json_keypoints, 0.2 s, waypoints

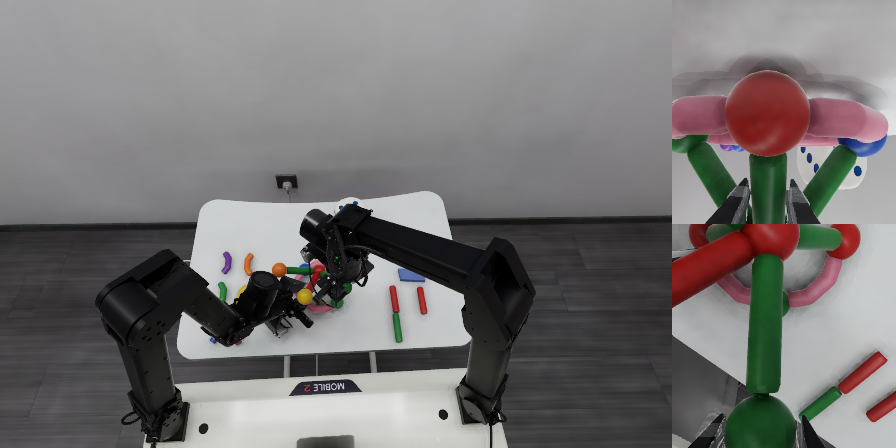R 232 -56 160, 1 0 -100, 67 -74 1, 33. L 276 32 57, 52 -61 -60, 76 65 0, 17. Camera -101 -23 925, 54 -2 -84, -5 -100 -1
{"right": {"points": [230.3, -56.0, 279.9, 214.3, -36.4, 159.6, 249.9, -75.8, 160.2]}, "left": {"points": [214.3, 104.7, 128.7, 290.5, 43.7, 56.5, 262.5, 19.8, 56.5]}}

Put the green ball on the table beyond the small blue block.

{"right": {"points": [225.7, -60.3, 301.4, 219.5, -53.8, 181.3, 232.8, -68.7, 181.5]}, "left": {"points": [214.3, 106.1, 127.7, 285.2, 41.4, 55.1, 270.2, 28.2, 54.9]}}
